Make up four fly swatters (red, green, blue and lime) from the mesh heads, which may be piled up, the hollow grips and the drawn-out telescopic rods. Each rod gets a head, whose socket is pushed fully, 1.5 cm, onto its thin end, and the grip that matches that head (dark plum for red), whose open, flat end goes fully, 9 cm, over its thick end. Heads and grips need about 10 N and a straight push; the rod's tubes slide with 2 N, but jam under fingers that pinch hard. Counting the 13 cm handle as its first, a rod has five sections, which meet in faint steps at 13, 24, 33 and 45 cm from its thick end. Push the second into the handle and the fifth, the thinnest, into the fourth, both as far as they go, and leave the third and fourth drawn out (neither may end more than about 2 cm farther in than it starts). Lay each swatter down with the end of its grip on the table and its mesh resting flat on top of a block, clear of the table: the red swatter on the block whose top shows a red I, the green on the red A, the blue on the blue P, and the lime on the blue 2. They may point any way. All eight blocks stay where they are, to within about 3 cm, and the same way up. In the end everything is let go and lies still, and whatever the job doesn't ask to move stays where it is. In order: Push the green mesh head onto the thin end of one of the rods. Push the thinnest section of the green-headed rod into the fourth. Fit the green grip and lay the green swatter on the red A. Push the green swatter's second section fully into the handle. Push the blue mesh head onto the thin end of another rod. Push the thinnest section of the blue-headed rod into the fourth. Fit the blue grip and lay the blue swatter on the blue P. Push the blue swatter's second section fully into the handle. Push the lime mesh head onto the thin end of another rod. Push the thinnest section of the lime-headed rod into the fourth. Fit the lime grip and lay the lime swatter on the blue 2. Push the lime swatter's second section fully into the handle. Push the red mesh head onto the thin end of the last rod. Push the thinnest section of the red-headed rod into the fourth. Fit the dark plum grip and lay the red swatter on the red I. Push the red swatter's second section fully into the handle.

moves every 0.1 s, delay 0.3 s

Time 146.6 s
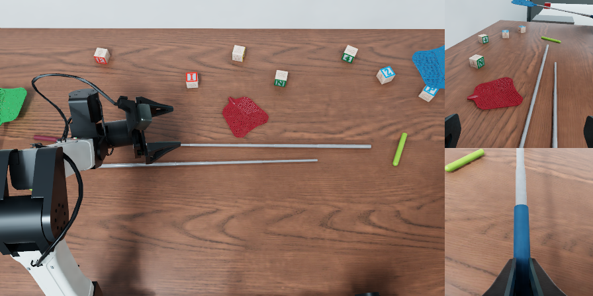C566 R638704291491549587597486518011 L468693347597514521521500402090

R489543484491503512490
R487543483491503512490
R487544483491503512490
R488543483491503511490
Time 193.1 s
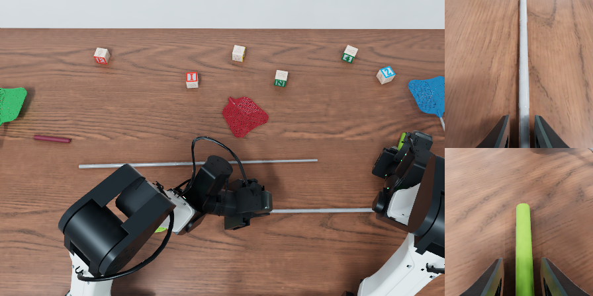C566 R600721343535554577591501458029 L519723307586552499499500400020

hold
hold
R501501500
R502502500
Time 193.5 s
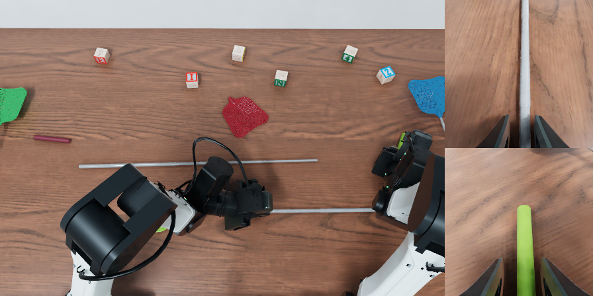C566 R600722343535554577591500458029 L519724307585552500500500400020

R504503501
R505503500500500501500
R505502500
R503501499
R503500499
R503501498
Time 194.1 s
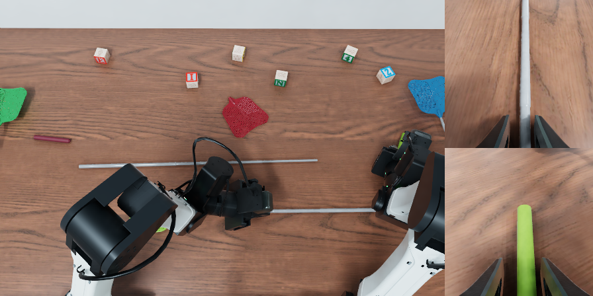C566 R601723344535554577591500458029 L519724307585552500500500400020

R503501498
R503501498
R502500498
hold
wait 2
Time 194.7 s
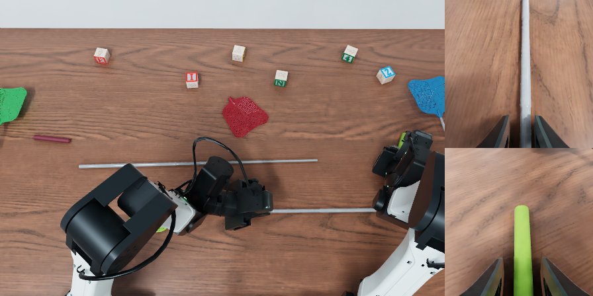C566 R602723344536554576590501457029 L519724307585552500500500400020

hold
R500500500500500500495 L500500500500500500495
R500500500500500500495 L500500500500500500495
R500500499500500500491 L500500500500500500492
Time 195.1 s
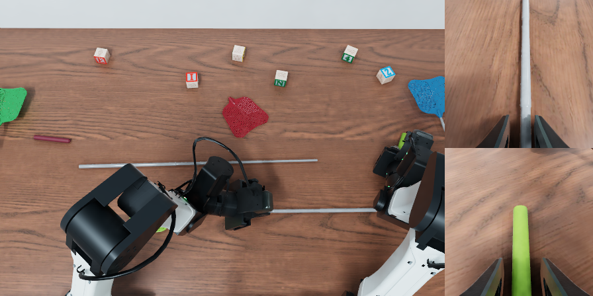C566 R601723344535554577591501458028 L519724307585552500500500400019

R500500500500500500491 L500500500500500500493
R500500500500500500491 L500500500500500500494
R500500500500500500492 L500500500500500500495
R500500500500500500494 L500500500500500500495
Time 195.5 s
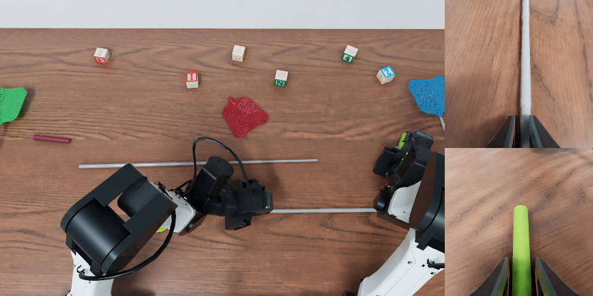C566 R601723344535554577591501458017 L519724307585552500500500400009

R500500500500500500495 L500500500500500500495
R500500500500500500495 L500500500500500500495
R500500500500500500495 L500500500500500500506
R499491498500500500506 L499492501
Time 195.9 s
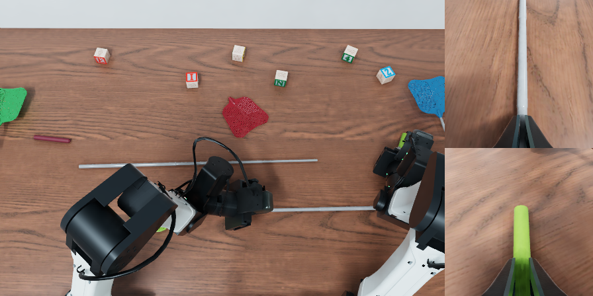C566 R601723344535554577591501458012 L519724307585552500500500400006

R499482497 L497484501
R495467493 L491470502500501501500
R491454491 L485458502502503501500
R484458490503492498500 L481451506505505499500
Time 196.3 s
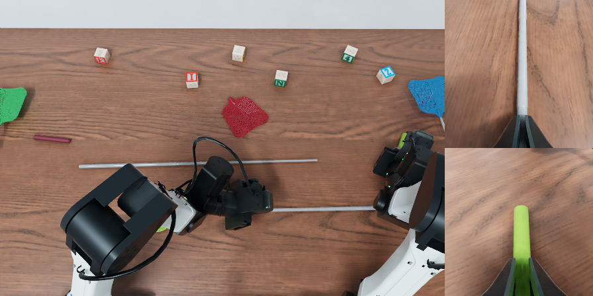C566 R601722343534556575591501458012 L519724307585553499500499400006

R478471490502484498500 L478447511507506496500
R471489491500478499500 L472456512507505495500
R468497491499475499500 L466465512508505494500
R473498494499480499500 L475476508507505494500
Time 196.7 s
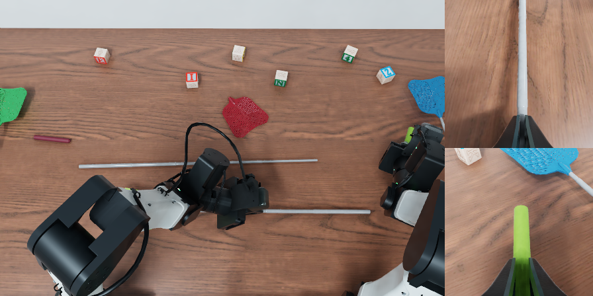C566 R598709341531553579593502462012 L512715306581558495499494400006

R472497494500479499500 L473481506506505495500
R471496494500478499500 L468483504505505495500
R474497494500481499500 L471483506506504495500
R472496494501479499500 L470481508508504494500
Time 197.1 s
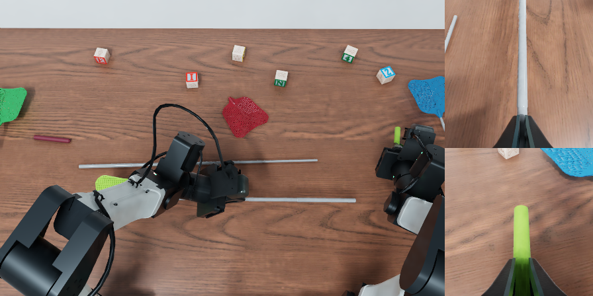C566 R592708340515554583598502482012 L502709309581558495497495400006

R471496494501478499500 L467481506507504495500
R475495494501481499500 L473481508507504494500
R474492496502479498500 L473479511509505494500
R473490496503477498500 L469479510509505494500
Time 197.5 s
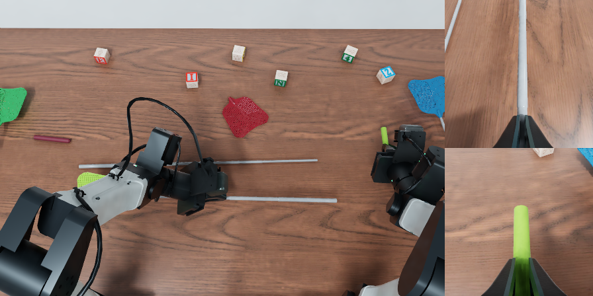C566 R585708338498556583600502500012 L490709311581559494498492400006

R477488499504480498500 L472483510509504494500
R477484502506479497500 L471485510510504494500
R475483502506478498500 L468487509507504495500
R478484503506481498500 L472489508507503495500
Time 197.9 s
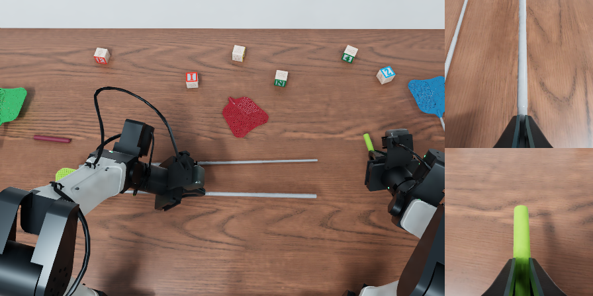C566 R577709335480558579598505521012 L479706314581558495497495400006

R476484503506479497500 L471490510508504496500
R473485501505477498500 L467489508507504496500
R476485502506479498500 L471491510508503496500
R473485502507478498500 L469492511509503496500
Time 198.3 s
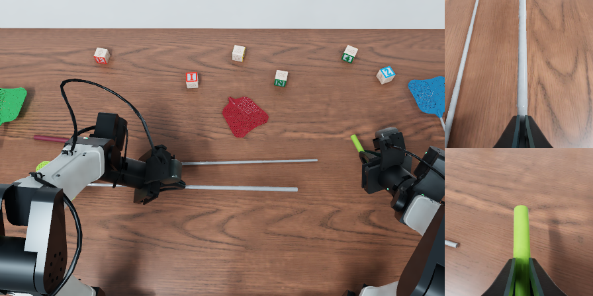C566 R572708335468557576593505536012 L470704316581558494496494400006

R470488500506476498500 L466492509507503497500
R473490500505479499500 L469494509507502497500
R472491501505477499500 L482496506508503498500
R468492499504474499500 L493497502506503499500
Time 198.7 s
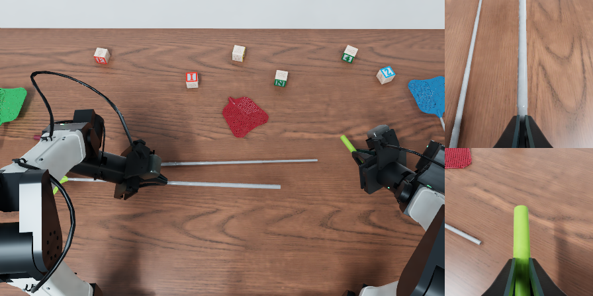C566 R566706334454557569585505553012 L459702318582556493496494400006

R465492499505471499500 L497497500504502499500
R465490499507470499500 L497497499
R465490499508470499500 L498497499
R465490499509470500500 L498497499
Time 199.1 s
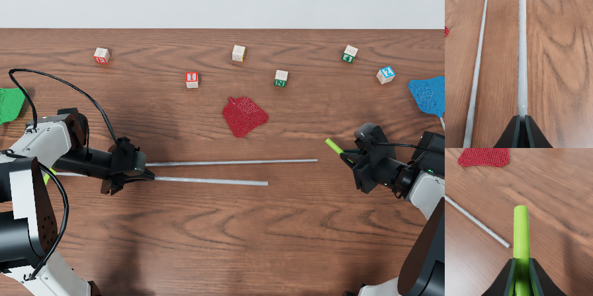C566 R558704333440558555571507570012 L455702320583556494493500400006

R465490499509470500500 L498497500
R466491498509470500500 L498497500
R475493500509478500500 L499498500
R478494500509480501500 L500498501
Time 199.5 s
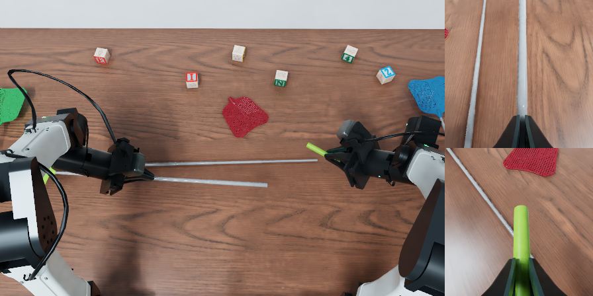C566 R549703332426557536549508587012 L454702320583556494493500400006

R478494498506481501500 L501498501
R477495499505481502500 L501498501
R482496500505486502500 L501498501
R485497500505489502500
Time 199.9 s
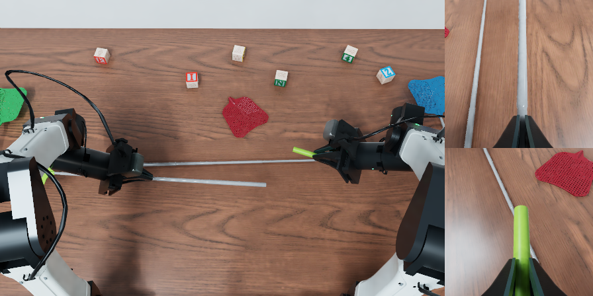C566 R543701331420556522529505595012 L454702320583556494493501400006

R485496498503490502500
R484496498502489502500
R484497499502489502500
R484498499502489502500
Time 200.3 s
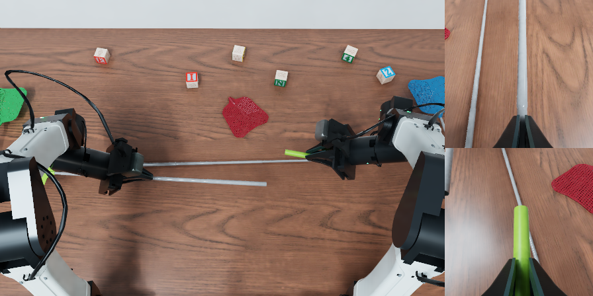C566 R539701331418556513518502598012 L454702320583555495493501400006

R484498498502489501500
R488498498502492501500
R491499499502495501500
R494500499501497501500
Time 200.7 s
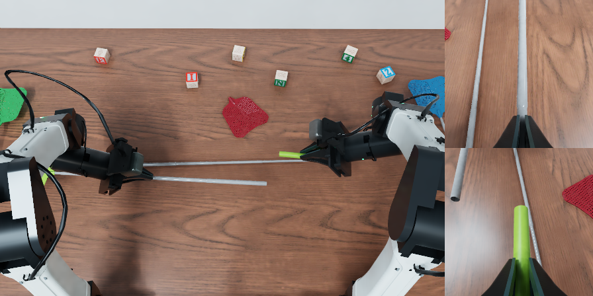C566 R536700330417555506508502600012 L454701320583555495493501400006

R494500498500497501500
R494500498
R494500499
R495500499
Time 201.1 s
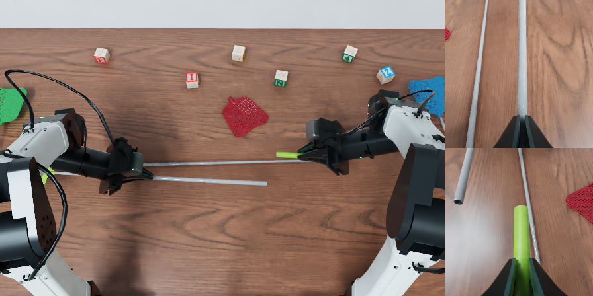C566 R535699331417555505506500600012 L454701320583555495493501400006

R497500499
hold
hold
hold
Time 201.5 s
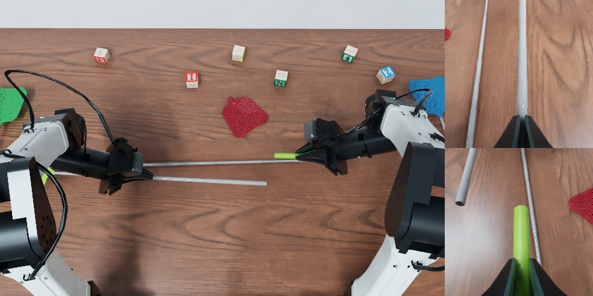C566 R534700330417555503504500600012 L454701320583555495493501400006

R499502490500501502500
R498505480
R498508471499502503500
R500503473501502503500
R501499478503502502500
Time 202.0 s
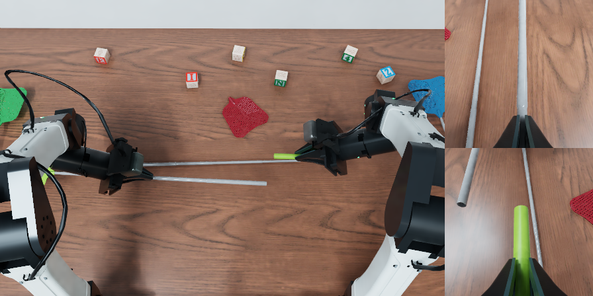C566 R533701328416554501503503600012 L454701320583555495493501400006

R503497487504502501500
R504498488503502501500
R504498489503502501500
R503499488503502501500
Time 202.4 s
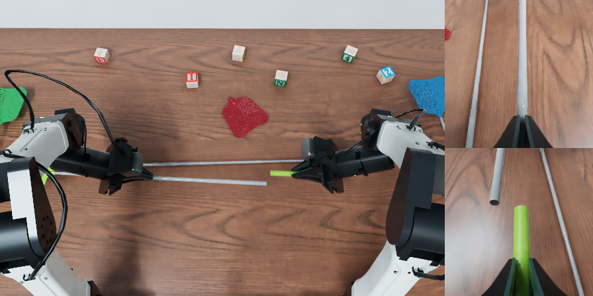C566 R532703320415552500503504600012 L454701320583555495493501400006

R503498489503502501500
R503498489503503501500
R503499489503503501500
R503499490503502501500
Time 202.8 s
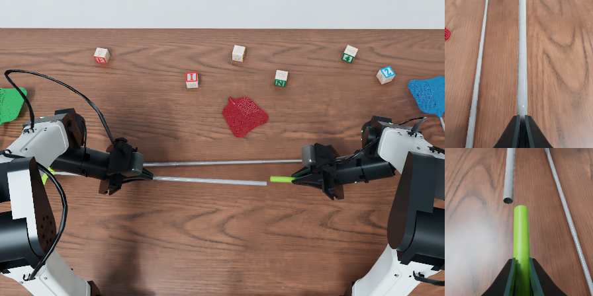C566 R532704317414551500503504600012 L454701320583555495493501400006

R503498493503502500500
R504497496503502500500
R504497497502502500500
R504497497502502500500
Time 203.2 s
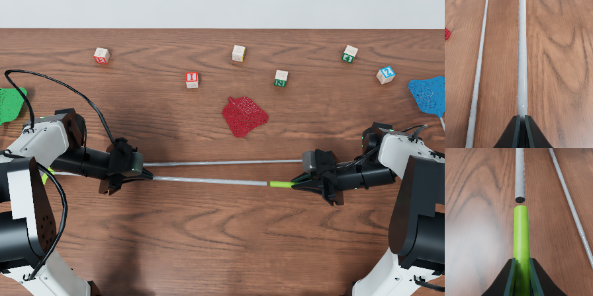C566 R531705315413550501503504600012 L454701320583555495493501400006

R504497498502502500500
R502498498
R501499498
hold
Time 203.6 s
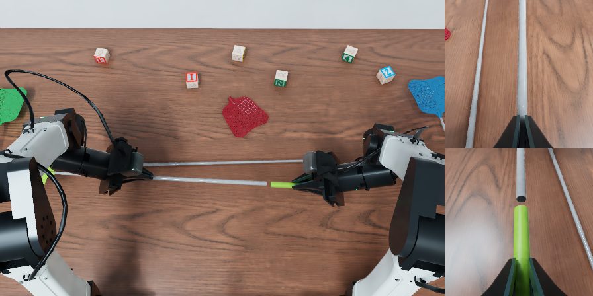C566 R532704315414550503504502600012 L454701320583555495493501400006

hold
hold
hold
R497499501500499499500
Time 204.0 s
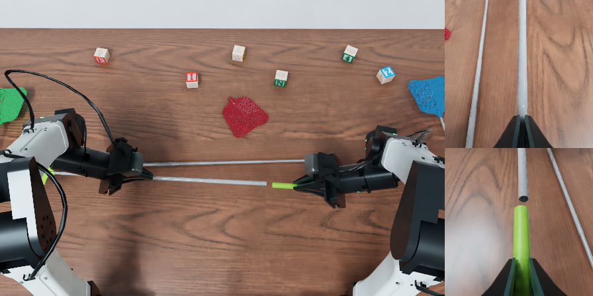C566 R532704314413550503505502600012 L454701320583555495493501400006

R495499503500499498500
R495499503
R493500501
R490500500
R491500499
R493500497497499499500
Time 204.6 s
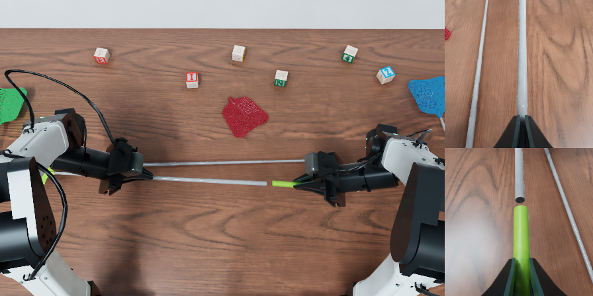C566 R532703315414551505505499600012 L454701320583555495493501400006

R496501498497499499500
R496502498
R496502498
R496502498
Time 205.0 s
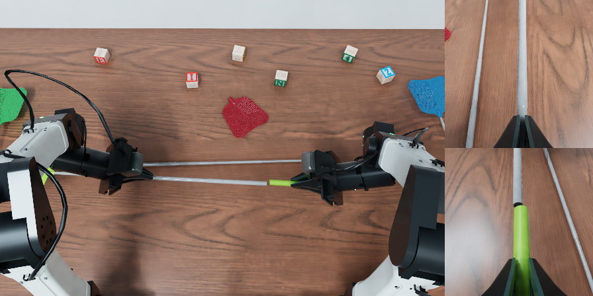C566 R531703316414551505505499600012 L454701320583555495493501400006

R497502499
R499502499
hold
hold
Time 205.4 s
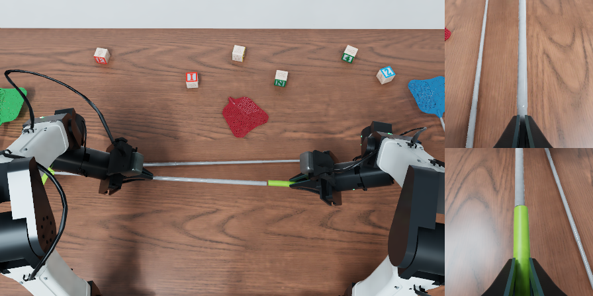C566 R530703315414551504504500600012 L454701320583555495493501400006

hold
hold
hold
hold
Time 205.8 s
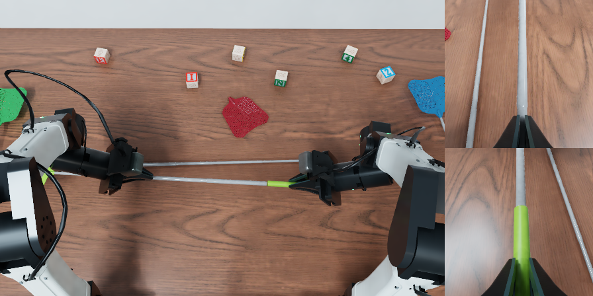C566 R530703315414552503504501600012 L454701320583555495493501400006

R497500499500499500500
R495500498500498500500
R494500498
R495500499
R492499500
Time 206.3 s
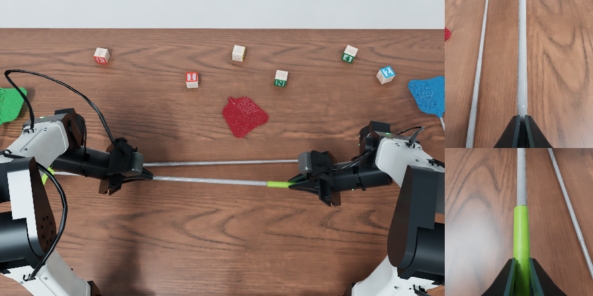C566 R529704315415552502503501600012 L454701320583555495493501400006

R490498501500502501500
R477497500
R467496499498503502500
R459494498495503503500
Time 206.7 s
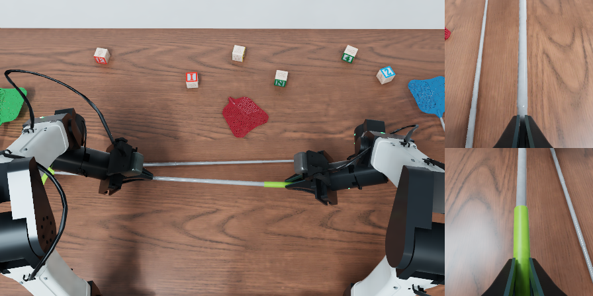C566 R527704316415553502502499600012 L454701320583555495493501400006

R459493497492503504500
R464493495491503504500
R477494495491504503500
R482494495493503503500
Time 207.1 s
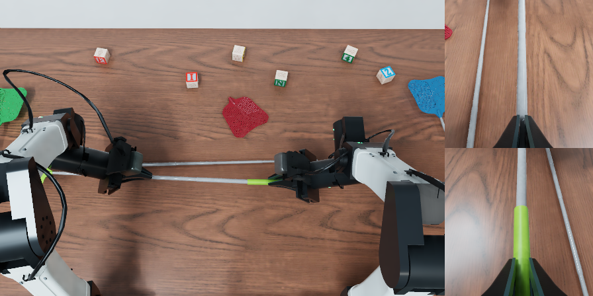C566 R515704317416553504501494600012 L454701321583556495494501400006

R482495496495502502500
R482495497496501502500
R484495497497501502500
R487495497497501502500
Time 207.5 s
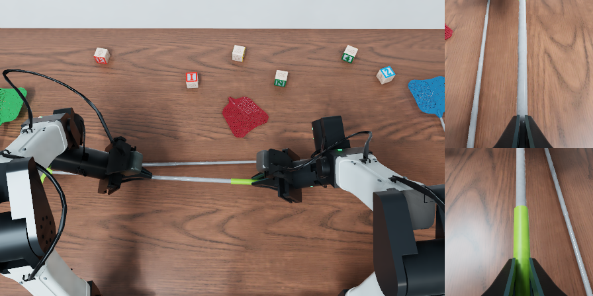C566 R508704317415553503503498600012 L454701321583555495494501400006

R489495497498501502500
R490495497
R490496497
R490496497
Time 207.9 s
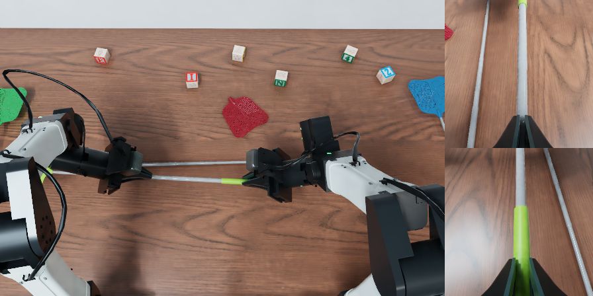C566 R504704317415552503504500600012 L454701321583555495494501400006

R492496497
R496496497
R498496497
R498496498
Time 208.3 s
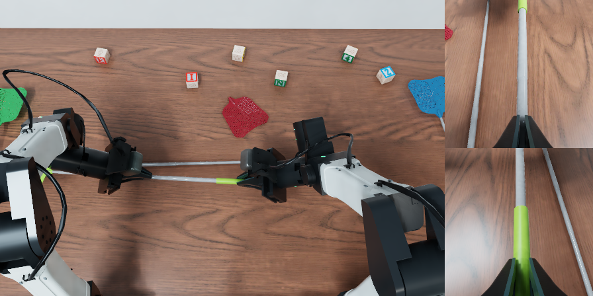C566 R501704317415552503504501600012 L454701321583555496494501400006

R498496498
R498496498
R498496498
R498497498
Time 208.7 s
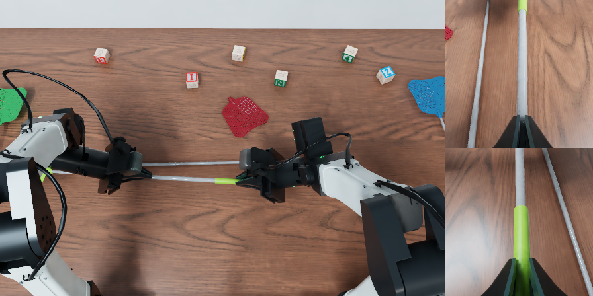C566 R501704317415552503505501600012 L454701321583555496494501400006

R498497498
R498497498
R498497498
R498498498
